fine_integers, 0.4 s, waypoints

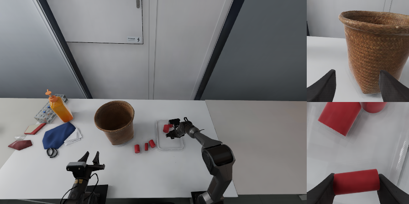R 380 -186 71, 25 10 -96, 28 -96 -3, 51. L 191 297 212, 99 0 -15, 1 -100 4, 53. Camera -59 -5 897, 68 -2 -73, 0 -100 3
38045,-18563,7106,-30159,-4280,-4090,5052,19085,29697,21212,23658,529,20247,5308

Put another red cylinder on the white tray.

38762,-18103,2664,-30009,-4372,-4088,832,19086,29712,21206,23657,516,20245,5378
